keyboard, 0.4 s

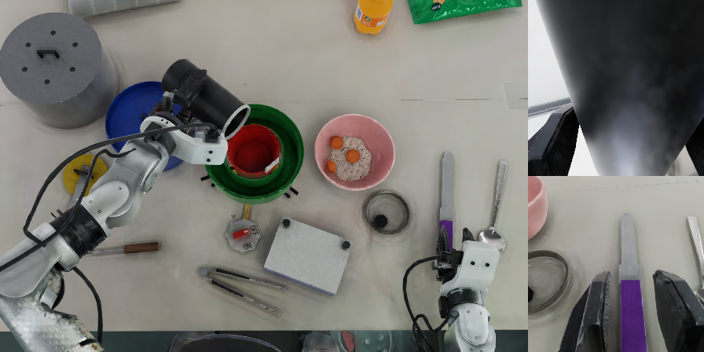R 301 867 167, 10 36 93, 99 -1 -10, 29. L -98 760 361, 40 36 85, -23 93 -29, 62. Camera 923, 0 96 29, 100 0 0

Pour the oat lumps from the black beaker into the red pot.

R> x1 L> d1 r1 x41
